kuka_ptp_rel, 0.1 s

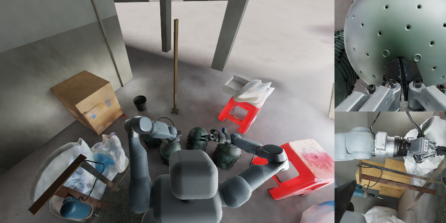R joints 36 27 -111 81 118 -31 -80, 430 -183 507, 4 100 3, 26 2 -96, 101. L joints -58 -84 119 -98 -106 35 7, 465 52 327, 13 0 -99, -95 -27 -13, 3. Camera -110 78 1475, 66 0 -75, -2 -100 -2

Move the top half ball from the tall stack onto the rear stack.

R: GRIP(101.2)
L: PTP_REL {A1 0.41, A2 -0.08, A3 0.04, A4 0.19, A5 -0.03, A6 -0.11, A7 -0.29}
L: GRIP(12.3)
